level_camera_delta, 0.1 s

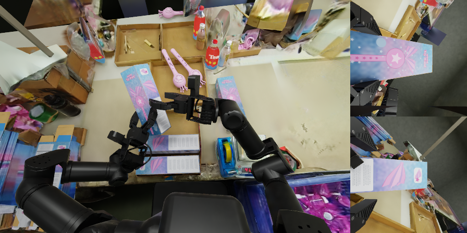R -140 616 336, -88 28 39, 47 63 61, 107. L -185 652 306, 16 13 98, 83 -55 -6, 95. Camera 909, -7 93 36, 100 8 0

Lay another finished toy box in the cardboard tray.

R484506506500500500501 L500500500500500500470
